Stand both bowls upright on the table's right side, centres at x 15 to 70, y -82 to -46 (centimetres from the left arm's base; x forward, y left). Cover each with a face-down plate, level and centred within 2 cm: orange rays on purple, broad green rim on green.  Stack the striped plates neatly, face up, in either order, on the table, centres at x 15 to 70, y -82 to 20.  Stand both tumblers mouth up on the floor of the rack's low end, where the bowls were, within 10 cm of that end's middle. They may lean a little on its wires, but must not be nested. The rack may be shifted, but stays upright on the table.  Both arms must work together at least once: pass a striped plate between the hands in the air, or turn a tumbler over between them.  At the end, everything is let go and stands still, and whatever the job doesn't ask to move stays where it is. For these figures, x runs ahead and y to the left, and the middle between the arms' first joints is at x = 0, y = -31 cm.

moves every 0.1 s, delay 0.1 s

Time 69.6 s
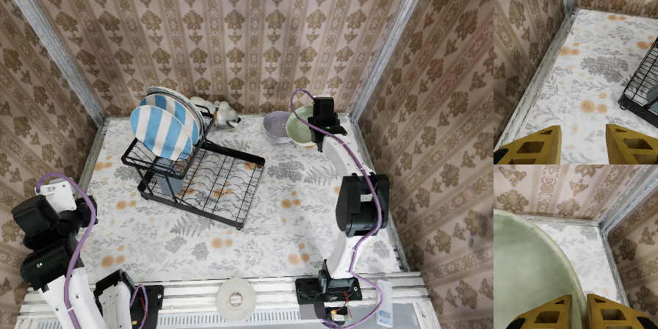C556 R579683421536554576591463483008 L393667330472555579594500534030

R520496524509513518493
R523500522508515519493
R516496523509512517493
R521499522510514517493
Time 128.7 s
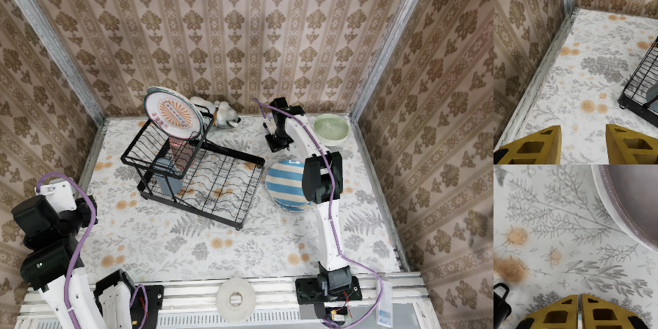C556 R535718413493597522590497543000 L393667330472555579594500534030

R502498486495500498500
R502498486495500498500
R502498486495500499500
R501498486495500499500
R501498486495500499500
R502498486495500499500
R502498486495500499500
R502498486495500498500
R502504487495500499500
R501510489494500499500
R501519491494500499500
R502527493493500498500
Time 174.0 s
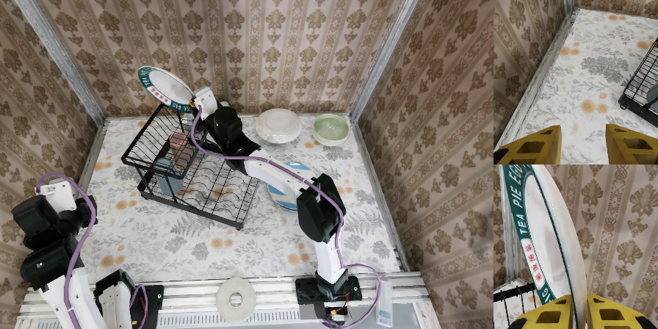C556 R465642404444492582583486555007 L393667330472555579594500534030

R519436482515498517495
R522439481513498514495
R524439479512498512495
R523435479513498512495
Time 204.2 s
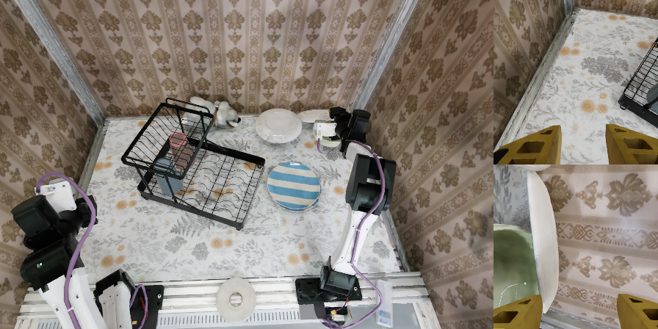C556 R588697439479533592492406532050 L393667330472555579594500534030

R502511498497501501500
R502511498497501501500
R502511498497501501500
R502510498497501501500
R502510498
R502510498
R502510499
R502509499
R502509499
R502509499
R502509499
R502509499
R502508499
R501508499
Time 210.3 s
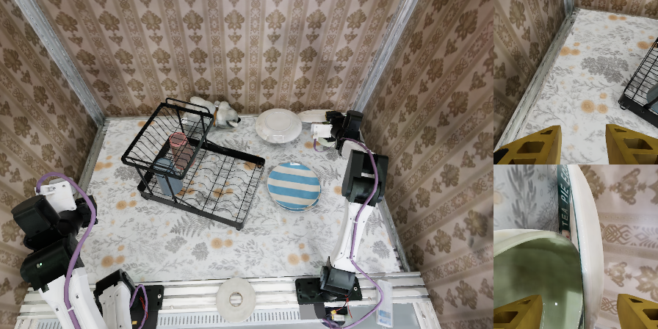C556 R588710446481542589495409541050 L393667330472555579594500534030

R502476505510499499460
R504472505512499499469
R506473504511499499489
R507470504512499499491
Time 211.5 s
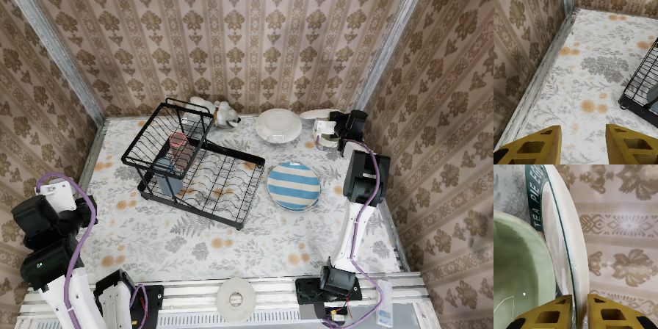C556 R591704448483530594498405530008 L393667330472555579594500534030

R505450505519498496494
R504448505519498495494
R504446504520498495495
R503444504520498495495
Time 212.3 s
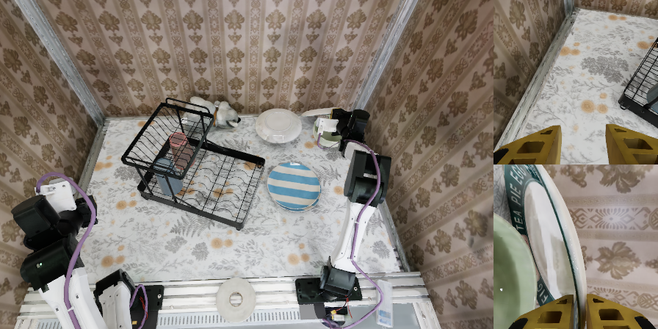C556 R593700449484524596500403524006 L393667330472555579594500534030

R501445504519498495495
R499448504517498495496
R499451504516498495496
R499454504514498496496
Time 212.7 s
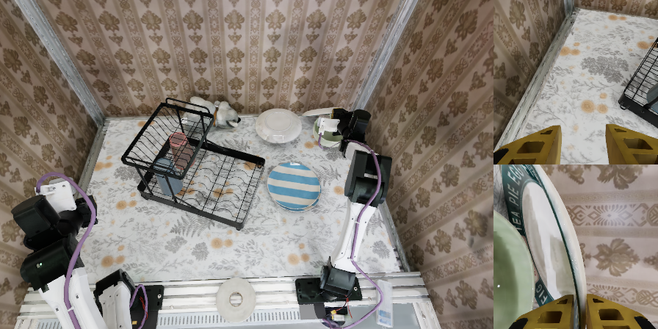C556 R594700449484523596501403524006 L393667330472555579594500534030

R499457505513498496496
R499460505512498497496
R499459505512498497496
R499459505512498497496
R499459505512498496496
R499459505512498496496
R499459505512498496496
R499459505512498496496
R499459505512498496496
R499459505512498496496
R499460505512498496496
R499460505512498496496
R499461504511498496496
R499462504511498496496
R499462504511498496496
R499462504511499496496
R499462504512499496496
R499462504512499496496
R499462504511498496496
R499462504511499496496
R499462504512499496496
R499462504512499496496
R500500500500500500496
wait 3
R500489500504500499496
R499480501508499497496
R500474500510500497496
R500469499511500496496
R500464499512500496496
R500458498514500495496
R500453497515500494496
R500447497516501494496
R500442496518501493496
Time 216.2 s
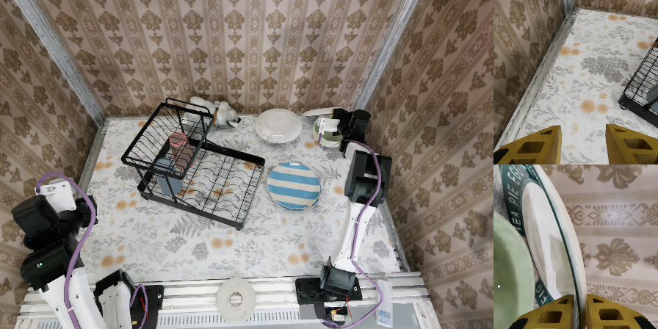C556 R594700449484523596501403523006 L393667330472555579594500534030

R501436495519501493496
R501430493521502492496
R502423492522502491496
R502423492522502491496
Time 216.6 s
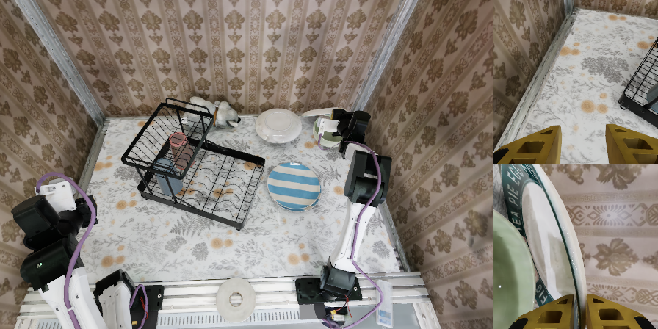C556 R594700448484522596501402522006 L393667330472555579594500534030

R502424494521502492496
R502427494520502492496
R503425488521503493496
R503428488520503493496
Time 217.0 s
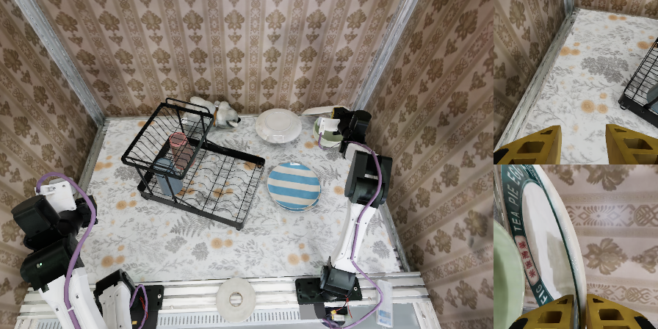C556 R594697448484519597500402519006 L393667330472555579594500534030

R504423484522504493496
R505424487522504494496
R505426489521503494496
R505424485522504495496
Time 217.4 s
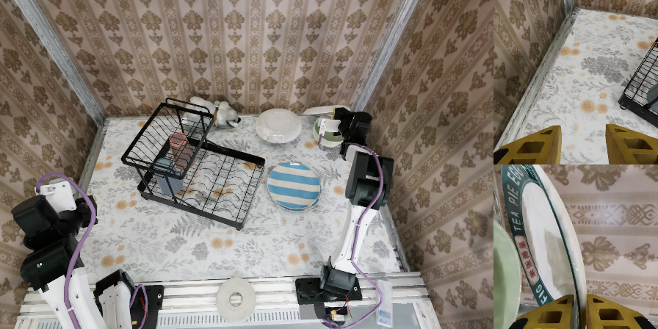C556 R594694446485517598500401517006 L393667330472555579594500534030

R504427486521503495496
R504424481522504495496
R504425485522504495496
R503428486521503495496
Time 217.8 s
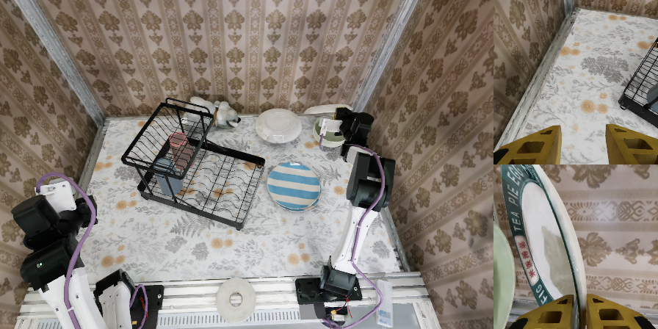C556 R595692443487514598500401514006 L393667330472555579594500534030

R504425483522504495496
R503429484521504495496
R504426478522504495496
R504427482521504495496
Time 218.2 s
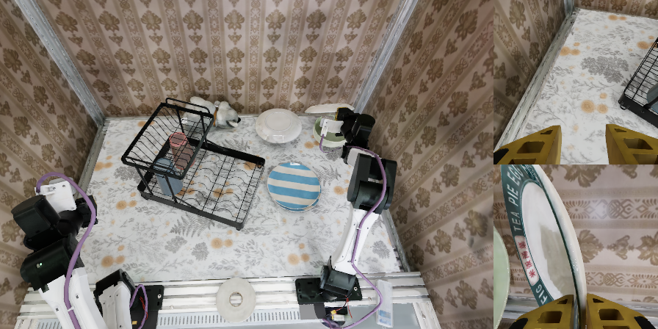C556 R595690441487511599501401511006 L393667330472555579594500534030

R504429485521504495496
R503428480522504495496
R502429472524505495496
R502432474523505495496
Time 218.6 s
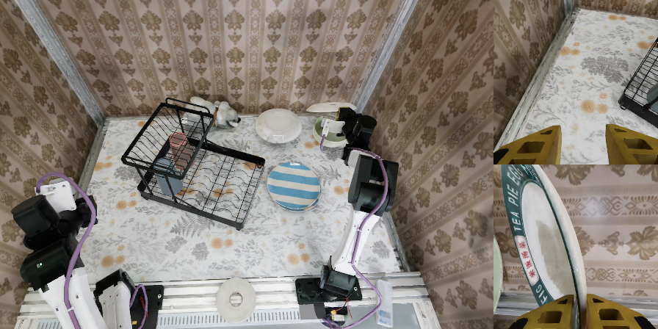C556 R595687439489508599501400508006 L393667330472555579594500534030

R502432472525505494496
R502433469527506494496
R501438462528507495496
R501440461528507495496
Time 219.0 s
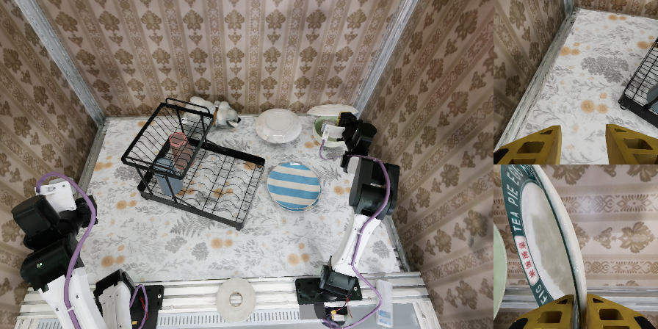C556 R595687432491504600502400504006 L393667330472555579594500534030

R502442466527506495496
R503444470526506494496
R504445476524505494496
R504449480522505495496
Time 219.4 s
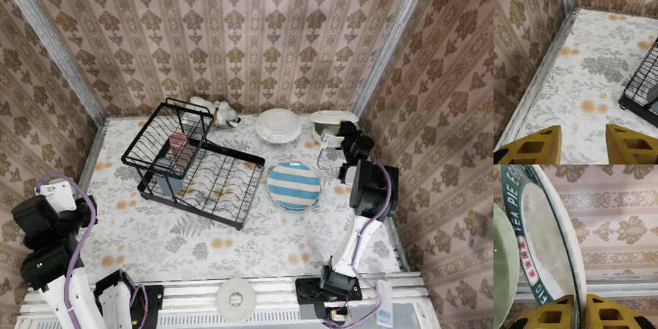C556 R595690426494498600502400499006 L393667330472555579594500534030

R504455484520504495496
R503462486518504496496
R503470487516504496496
R503478488514503497496
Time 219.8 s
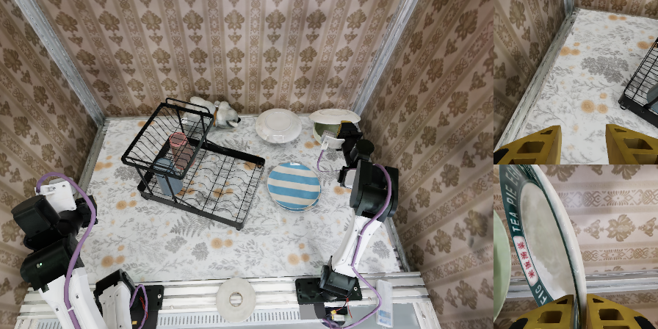C556 R595688424494493600501400493006 L393667330472555579594500534030

R503484490510503497496
R503490493507503498496
R503492494506502498496
R503489495506502498496
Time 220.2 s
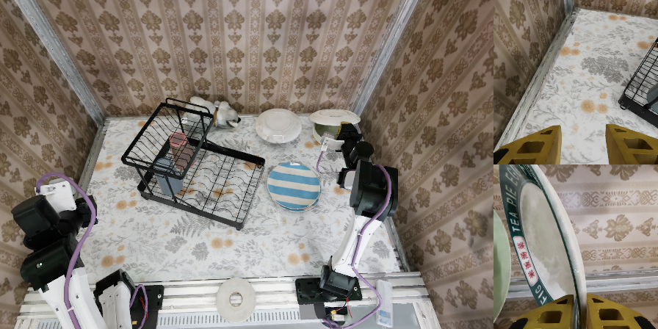C556 R595689423494492600501400492006 L393667330472555579594500534030

R502491495505502498496
R502492496504502499496
R501494496503502499496
R501497497502501499496
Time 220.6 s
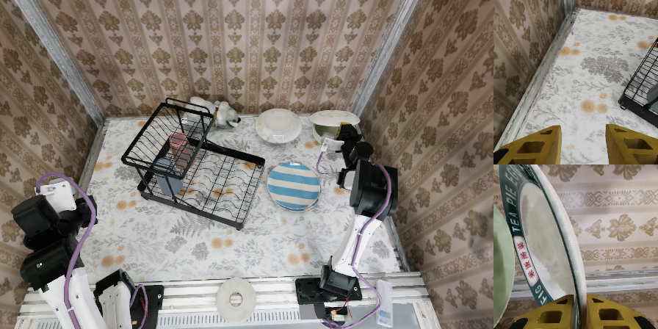C556 R595690423494493600502400493006 L393667330472555579594500534030

R501498497502501499496
R501495497503501499496
R501493497504501498496
R501491497504501498496
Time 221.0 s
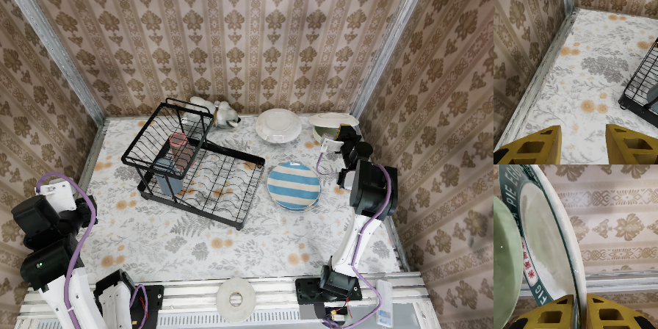C556 R595692423494496600502400496006 L393667330472555579594500534030

R500491497504501498496
R500491497505501498496
R501491497504501498496
R501491497504501498496
R500491497505501498496
R500491497505501498496
R501490496505501498496
R501491497505501498496
R500491497504501498496
R500490497505501498496
R500506495499501499530
R500521493493500500530
R499528492490500501520
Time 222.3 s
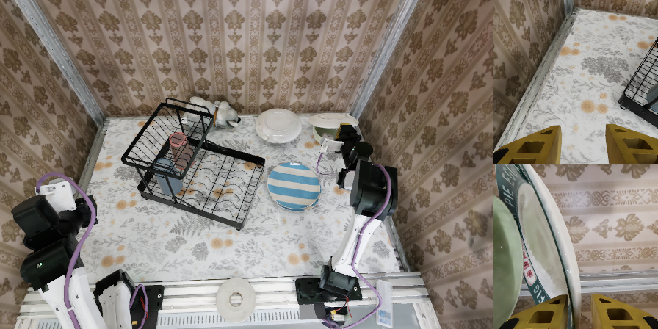C556 R595692423494496600502400496024 L393667330472555579594500534030

R500538487487500501500
R502546482485501500500
R501552481484500500500
R500554484485500500500
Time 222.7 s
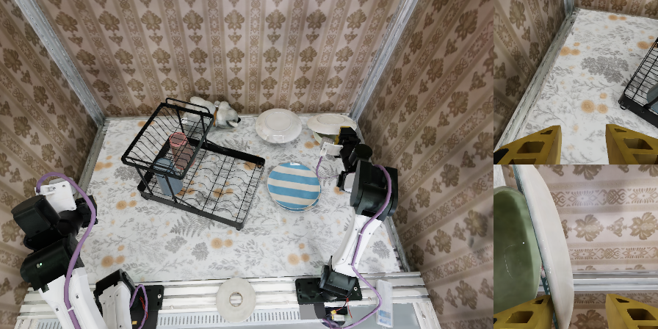C556 R596699421495503600503400504035 L393667330472555579594500534030

R498554487486499500500
R497557487487499501500
R497557488488499500500
R498551489491500499500
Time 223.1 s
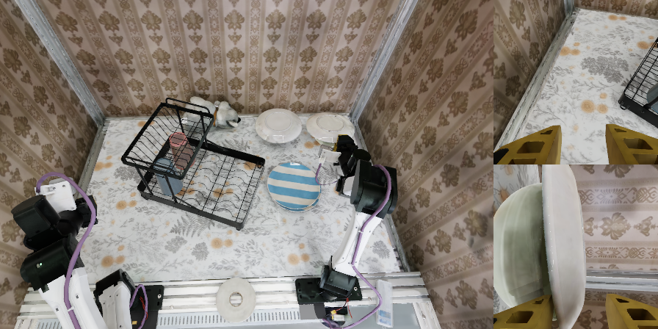C556 R596710419495512599502401513035 L393667330472555579594500534030

R498537491494500498500
R499519493497500498500
R500507495499500499500
R500499497500501499500
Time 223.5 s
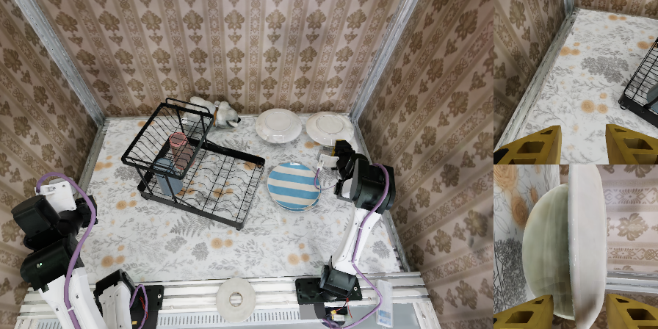C556 R596715419495514599501401514035 L393667330472555579594500534030

R501494499501501499500
R501496499
R501497499
R501498499
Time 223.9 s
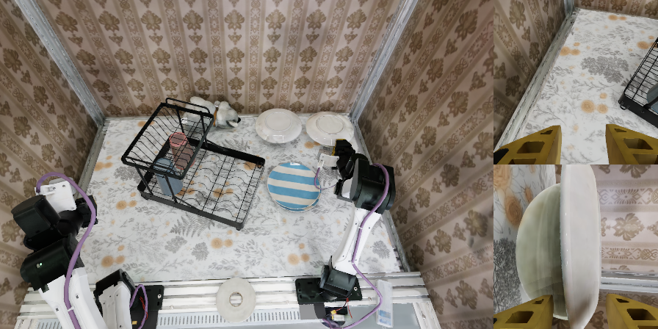C556 R596714419495513599500401513035 L393667330472555579594500534030

R501499498
R501499498
R501499498
R501500498
R501499498
R500499498
R501499498
R500500498
R501500498
R501499498
R500498489497501499516
R499497480494500499516
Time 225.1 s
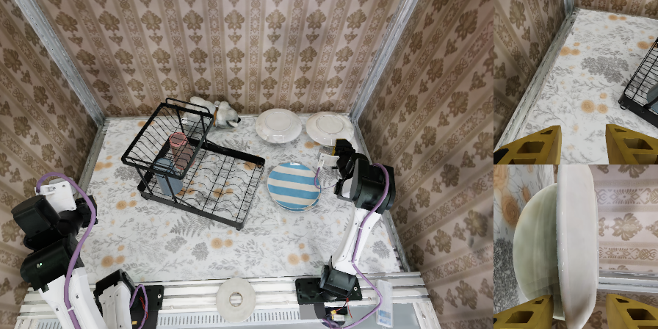C556 R596714419495512599500401512038 L393667330472555579594500534030

R498495471490500499508
R498495464487500500500
R496485463486500505500
R494477464485500510500
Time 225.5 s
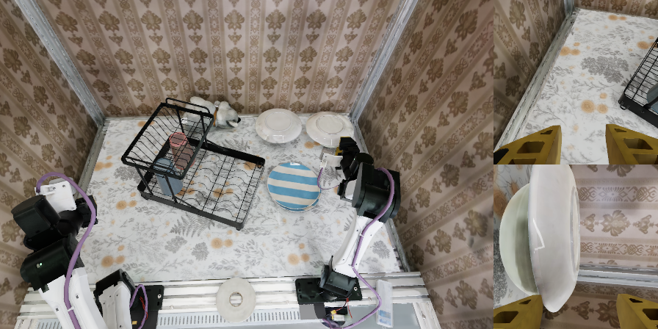C556 R597706414496513599499401513050 L393667330472555579594500534030

R484470475486498514500
R473470485486495518500
R461496496484492521500
R453516505482491523500
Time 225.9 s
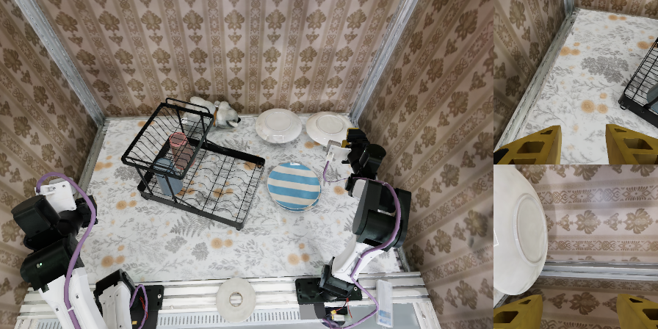C556 R595687408494514599505401514050 L393667330472555579594500534030

R452530505482490522500
R453532504482491522500
R455528505483492521500
R457527505484492520500
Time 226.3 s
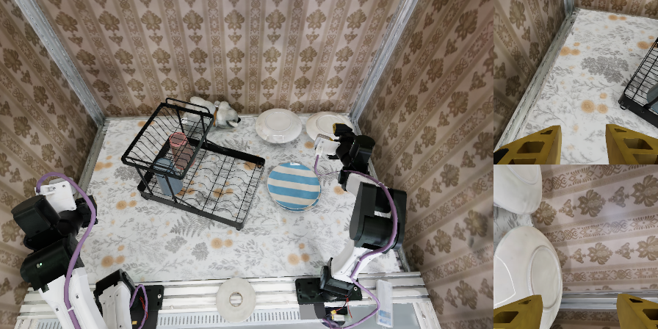C556 R580687411480520596520405524050 L393667330472555579594500534030

R454528504483492520500
R452530501482492519500
R452529500481492519500
R451527498481492518500
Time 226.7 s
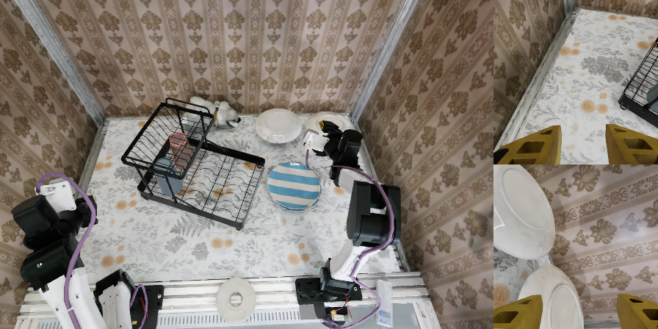C556 R567687413469523592532411533050 L393667330472555579594500534030

R452526497481492518500
R451526495480492518500
R465527494483494513500
R465527493482495512500
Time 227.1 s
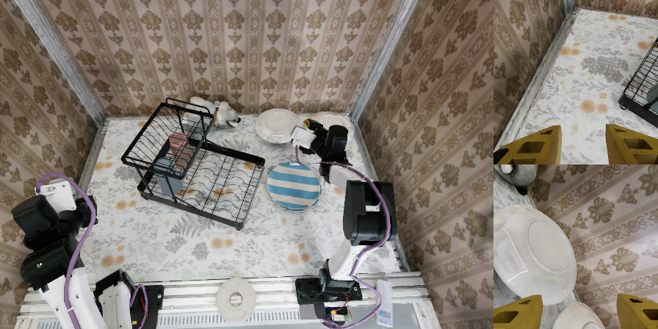C556 R552687414457525587541420544050 L393667330472555579594500534030

R461528492481494513500
R454527492480493514500
R464526492483494511500
R464528490482494511500
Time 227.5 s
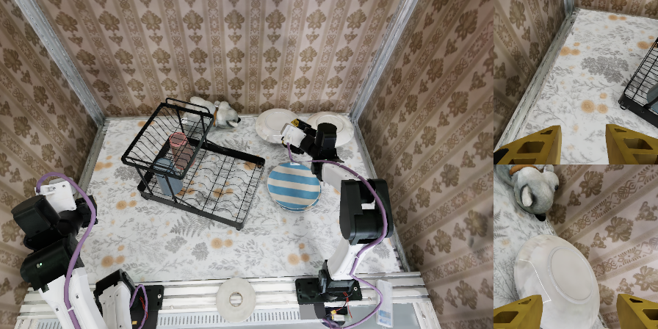C556 R540687413449527582547429553050 L393667330472555579594500534030

R462528489481494511500
R455528489480493512500
R463527489482494509500
R463528488482494509500
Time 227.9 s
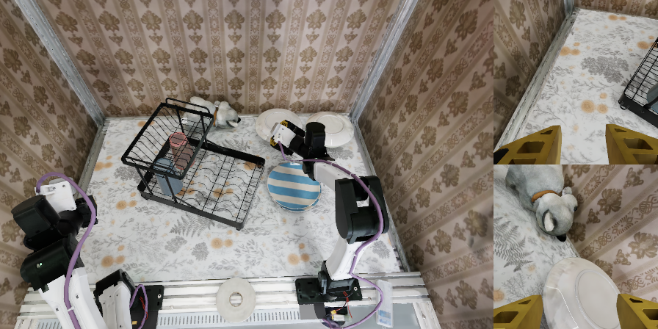C556 R529688411441529576550439562050 L393667330472555579594500534030

R462529486480494510500
R457529486479493511500
R464528486481494508500
R464528484481493508500
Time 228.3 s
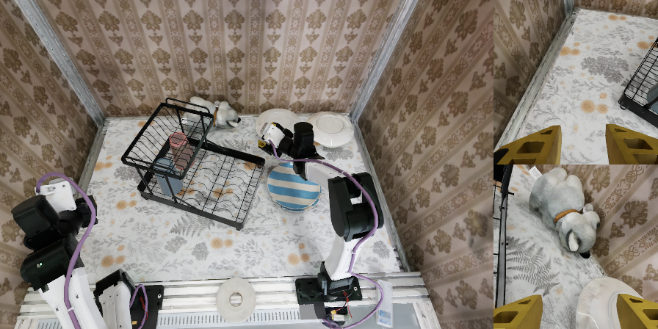C556 R518690409434530569551450570050 L393667330472555579594500534030

R463529483480494508500
R458530481479493509500
R465529483482494506500
R464529480481493506500
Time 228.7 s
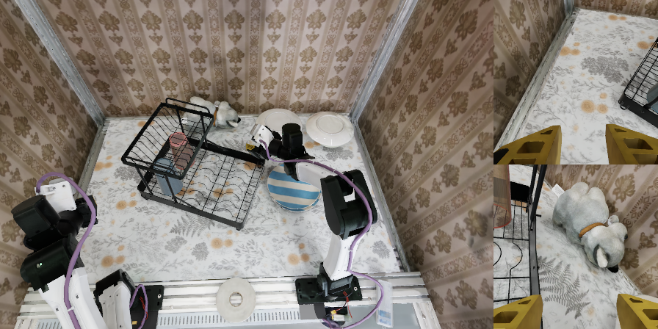C556 R507692405427531562551463578050 L393667330472555579594500534030

R464528479480494506500
R460529477479493506500
R468529478481494504500
R467530476480494503500
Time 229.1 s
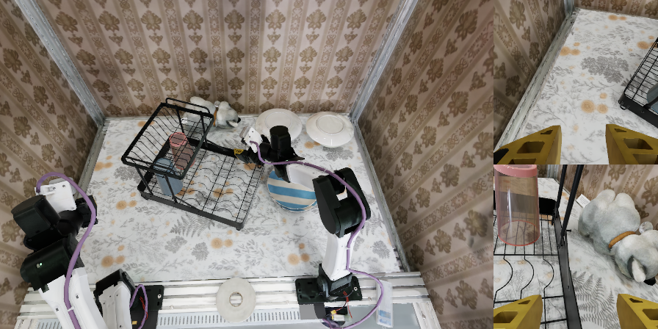C556 R495694401422531554548475584050 L393667330472555579594500534030

R466530475480494504500
R462530473479494504500
R469529477481494502500
R468528484486495504500
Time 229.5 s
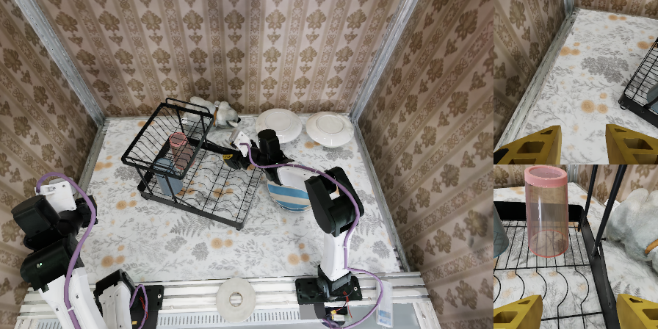C556 R485697395417533545544488589050 L393667330472555579594500534030

R469526491489496505500
R470526495492497505500
R478521495494498504500
R481515498497499504500
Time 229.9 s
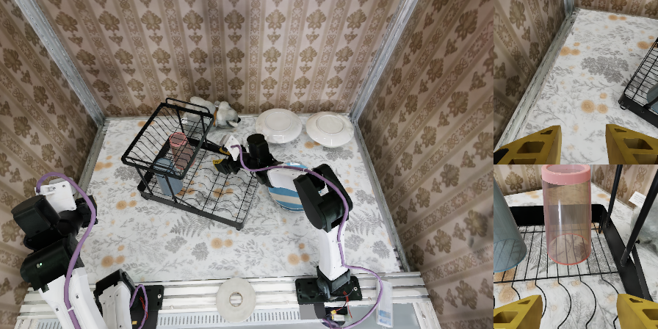C556 R476702393414532540541498591050 L393667330472555579594500534030

R485513503499500503500
R485516505499501503500
R488519504
R489520502498501501500
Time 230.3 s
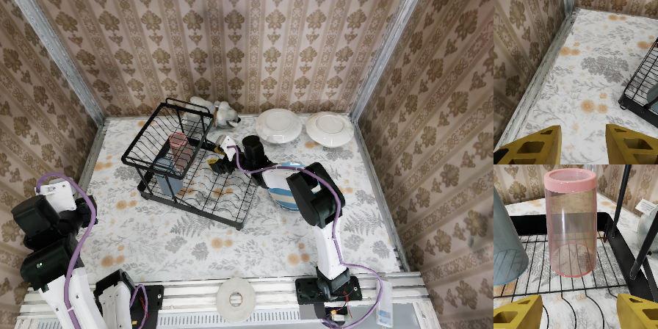C556 R472703394412527539540499591050 L393667330472555579594500534030

R490518502
R491517503499502500500
R496517499
R500517496497501497500
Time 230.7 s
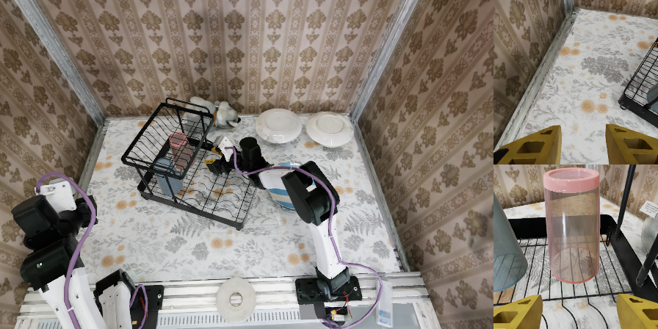C556 R469704395411524539540500592050 L393667330472555579594500534030

R501517495497501496500
R501519495496501496500
R501519495496501496500
R502519495496501496500
R501519495496501496500
R501519495496501496500
R501518495496501496500
R502519495496501496500
R502519495496501496500
R501519495496501496500
R501519495496501496500
R501519495496501496500
R501518495496501496500
R492517499498502499540
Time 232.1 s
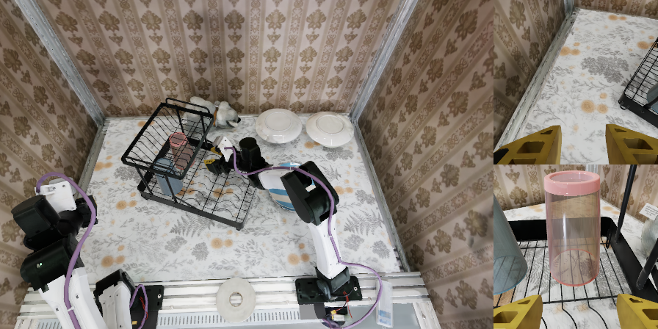C556 R469703395411523539540499592050 L393667330472555579594500534030

R483514502499503502540
R472516507500503505528
R466517513502502507508
R465514517503502508500
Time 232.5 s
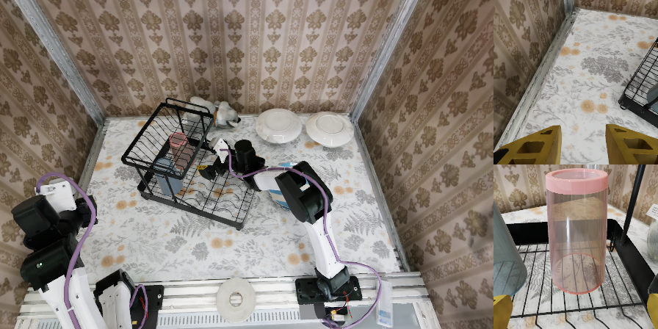C556 R463706395411521540541500591095 L393667330472555579594500534030

R467511518503503508500
R470510517501503506500
R471509515500503504500
R472514514498502502500
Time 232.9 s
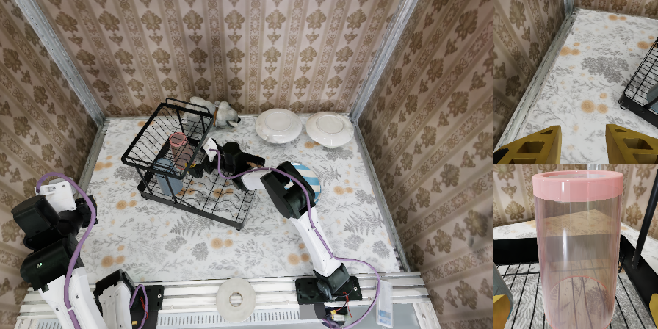C556 R452708400409512540541500591097 L393667330472555579594500534030

R475520513497502500500
R483525509495502498500
R486528507494503497500
R488528507493503497500
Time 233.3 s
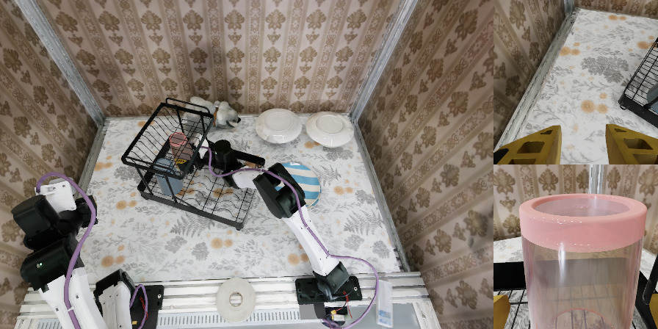C556 R443706404409506540540499592097 L393667330472555579594500534030

R488527508494503497500
R489527506494502496500
R491527504494502496500
R495520501496501496500
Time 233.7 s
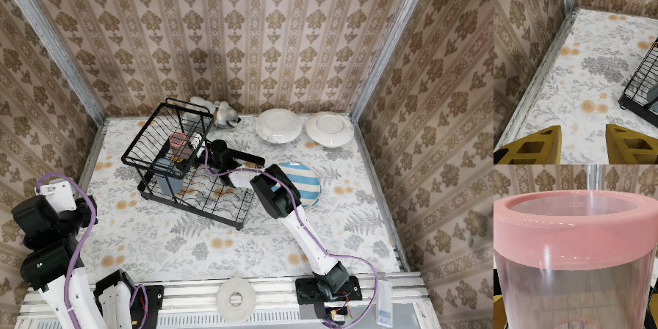C556 R440707406409504541541500591097 L393667330472555579594500534030

R498513499497501497500
R499513498497500497500
R498513498497500497500
R498513498497501497500
R498513498497501497500
R499513499497501497500
R498513498497500497500
R498513498497500497500
R499513498497501497500
R498513498497501497500
R499513498497501497500
R499513499497501497500
R498513498497500497500
R498513498497500497500
R498513498497501497460
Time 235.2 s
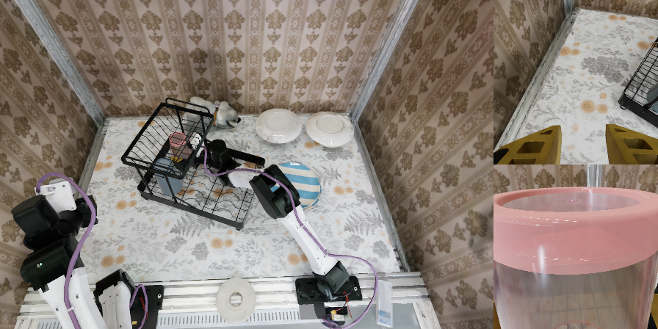C556 R440708406409504541541500591097 L393667330472555579594500534030

R498513498497501497460
R499513499497501497460
R499513499498501497460
R499513499498501497460
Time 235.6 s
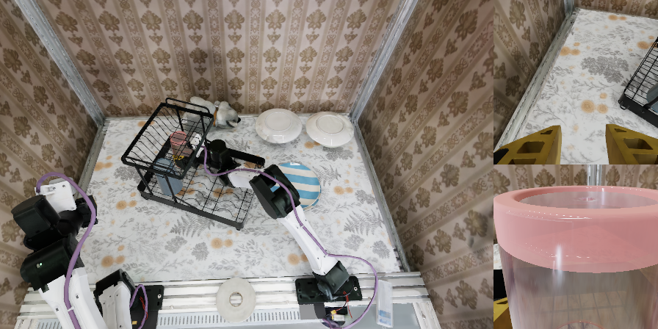C556 R440708406409504541541500591075 L393667330472555579594500534030

R499513499498501497460
R501501497500500499490
R503489496502500500490
R508482494503500501490
R513476491503499501490
R519470488503499501490
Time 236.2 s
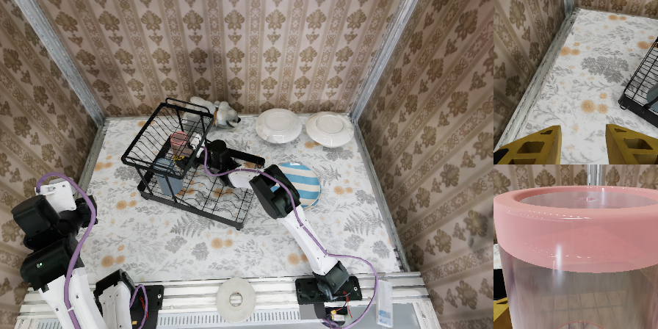C556 R440708406409504541541500591075 L393667330472555579594500534030

R523464487503499501490
R528459487504499502490
R532455487506499503490
R538455485507499503490
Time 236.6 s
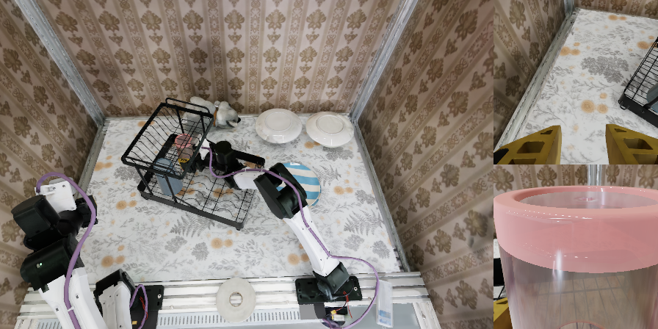C556 R446707402409509541541502591075 L393667330472555579594500534030

R542457482508499503490
R535461483509498503490
R535464482509498503490
R536467480508497502490
